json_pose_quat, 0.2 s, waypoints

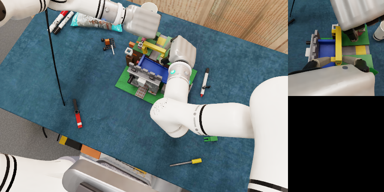R 459 22 191, 3 64 -77, 100 -5 0, 22, tips -4 74 124, -2 121 131, -9 86 77, -27 86 72, -46 90 69. L 514 108 177, 29 3 -96, 13 -99 0, 14, tips -2 76 132, 0 116 139, 10 86 85, 28 87 81, 46 93 78. Camera 132 -46 767, 28 11 -95, 39 -92 0
{"right": {"position": [0.459, 0.022, 0.191], "rotation": [0.233, -0.683, -0.648, -0.245], "gripper": 0.022, "thumb": [-0.004, 0.074, 0.124], "index": [-0.002, 0.121, 0.131], "middle": [-0.009, 0.086, 0.077], "ring": [-0.027, 0.086, 0.072], "little": [-0.046, 0.090, 0.069]}, "left": {"position": [0.514, 0.108, 0.177], "rotation": [0.008, -0.987, -0.066, -0.147], "gripper": 0.014, "thumb": [-0.002, 0.076, 0.132], "index": [0.000, 0.116, 0.139], "middle": [0.010, 0.086, 0.085], "ring": [0.028, 0.087, 0.081], "little": [0.046, 0.093, 0.078]}}

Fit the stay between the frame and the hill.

{"right": {"position": [0.459, 0.021, 0.191], "rotation": [0.233, -0.682, -0.648, -0.245], "gripper": 0.000}, "left": {"position": [0.513, 0.109, 0.175], "rotation": [0.009, -0.987, -0.066, -0.146], "gripper": 0.000}}
